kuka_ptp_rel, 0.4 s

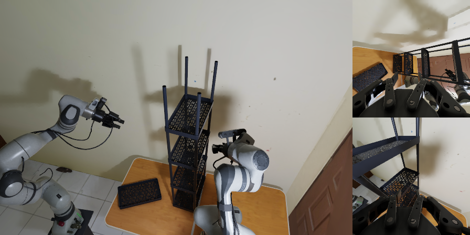R joints 8 -82 -7 -132 11 100 -15, 201 -443 690, 72 35 -60, 39 -92 -7, 49. L joints -26 -38 0 -128 -50 119 -9, 352 138 618, 15 -82 -55, -14 -57 81, 64. Camera -585 -351 1545, 74 12 -66, 15 -99 -1

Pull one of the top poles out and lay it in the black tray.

R: PTP_REL {A1 2.07, A2 0.30, A3 1.91, A4 5.82, A5 3.20, A6 0.51, A7 0.66}
R: GRIP(49.6)
L: PTP_REL {A1 -5.22, A2 7.45, A3 -1.52, A4 6.91, A5 -11.32, A6 4.40, A7 0.08}
